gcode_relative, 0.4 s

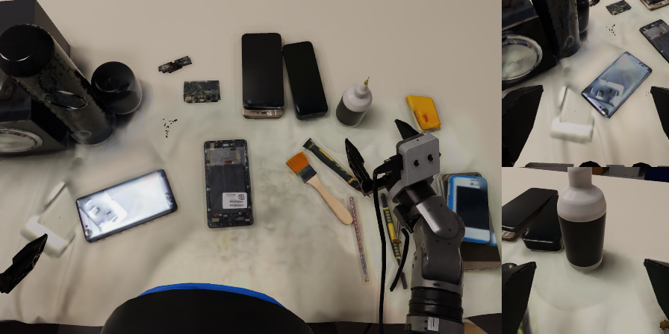R 345 -183 53, 86 43 -26, 44 -90 -4, 82. L 160 277 173, 74 -30 -59, -37 -93 2, 82. Camera 105 -10 703, 27 2 -96, 7 -100 0

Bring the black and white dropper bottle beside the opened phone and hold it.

T1 G91 G1 X0.2 Y1.3 Z-1.9 A-0.5 B0.4 C0.3 S81.8
